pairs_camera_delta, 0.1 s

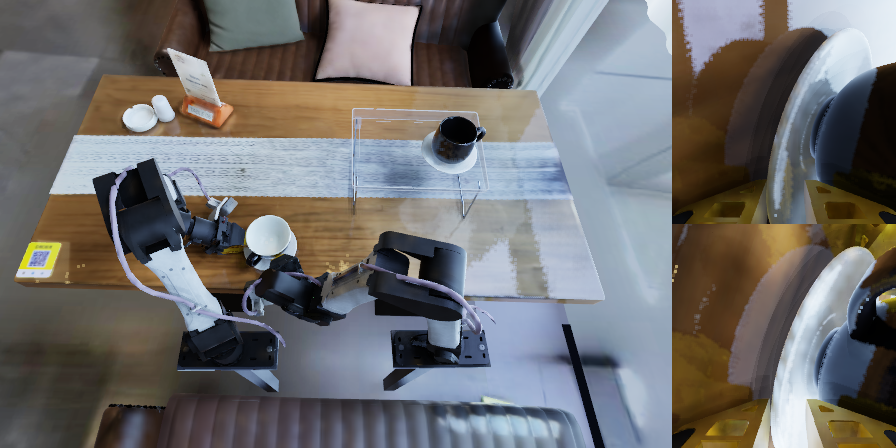R -130 100 910, -40 -32 86, -29 -84 -45, 15. L -223 49 934, 79 31 54, 62 -36 -70, 15. Camera 873, 2 -47 -88

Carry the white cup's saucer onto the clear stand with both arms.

R: position x=+2 y=+1 z=+2 rotation rx=+0.3 ry=+0.5 rz=-0.1 | L: position x=+1 y=+3 z=+1 rotation rx=-0.7 ry=+0.2 rz=+0.2 grip=+1
